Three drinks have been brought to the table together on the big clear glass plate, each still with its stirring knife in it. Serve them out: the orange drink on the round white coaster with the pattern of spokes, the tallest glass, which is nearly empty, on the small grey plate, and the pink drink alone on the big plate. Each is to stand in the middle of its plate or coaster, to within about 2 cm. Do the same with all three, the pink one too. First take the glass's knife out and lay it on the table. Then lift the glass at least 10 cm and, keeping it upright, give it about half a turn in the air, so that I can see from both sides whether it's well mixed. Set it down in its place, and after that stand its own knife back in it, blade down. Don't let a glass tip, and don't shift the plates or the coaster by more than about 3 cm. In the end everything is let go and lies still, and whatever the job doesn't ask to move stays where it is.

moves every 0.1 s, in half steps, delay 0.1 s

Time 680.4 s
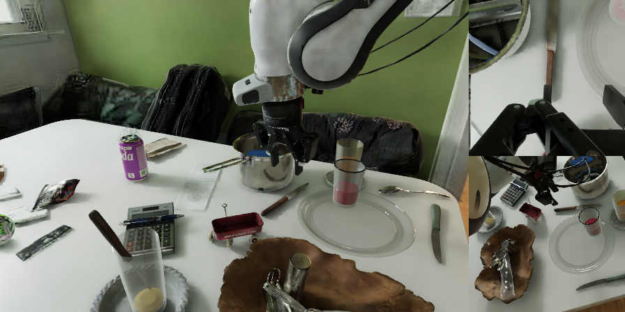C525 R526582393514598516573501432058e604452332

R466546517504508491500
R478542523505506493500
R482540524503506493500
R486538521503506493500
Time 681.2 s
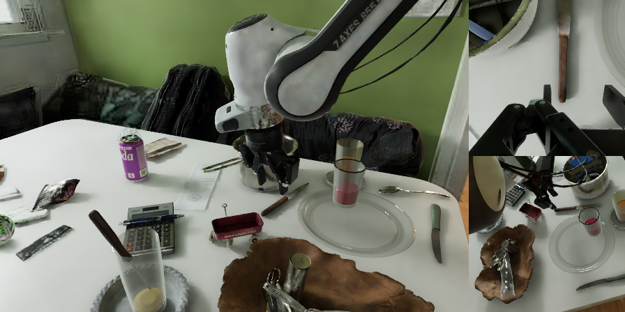C525 R520592394516597517571500429058e596461335

R499524518503502495500
R497522517503502495500
R495518517
R493514516
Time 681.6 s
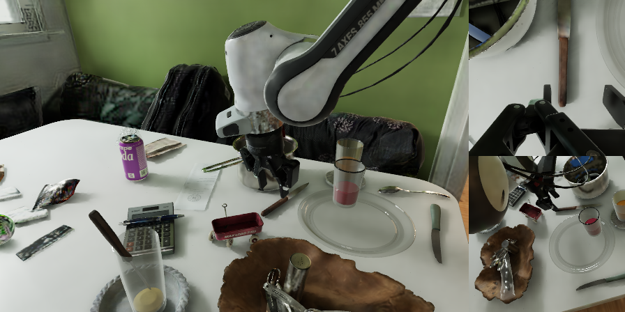C525 R521594394517597517571499429058e596462336

R493510516
R493508516
R494508511
R497506507
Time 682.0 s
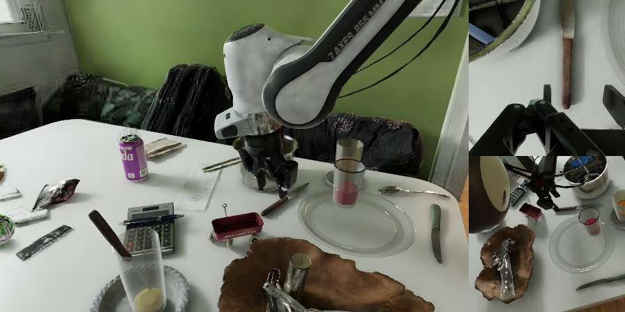C525 R520594396518597518570500429058e595463336

R500504502
hold
R504498499
R504496499
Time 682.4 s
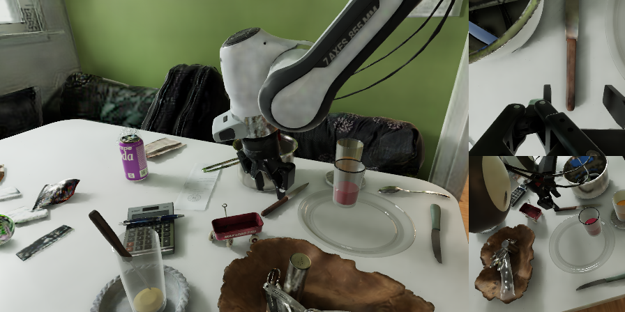C525 R520595396519597518570500429058e594465336

R504496499
R502498500
R502498500
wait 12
R504514499
R504530501
R507544503
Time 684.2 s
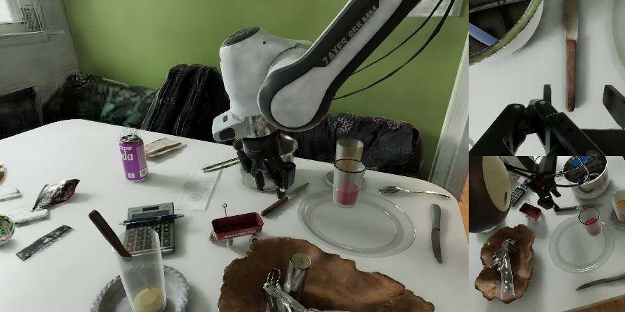C525 R520595397519596518570499429058e594465336

R505554503
R501554504
R495550507501498504486
R491544508501500504486
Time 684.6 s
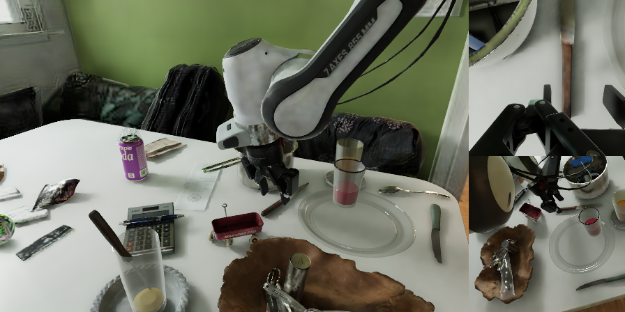C525 R523601397521596517570498429054e593467337

R489538508501500506490
R487534508
R485530509
R485528509
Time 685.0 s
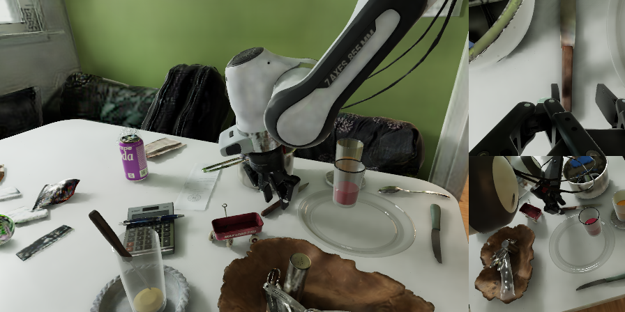C525 R524604397521596517570498429044e592468338

R485528509
R485526509
R485526509
R485526509
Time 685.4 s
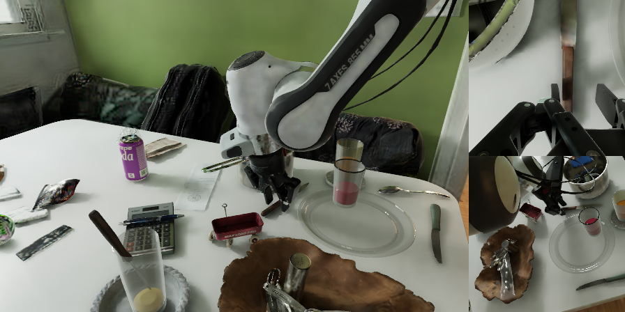C525 R524605397521596517570498429044e592469338

R485526509
R485524509
R485522509
R483520507503500504460
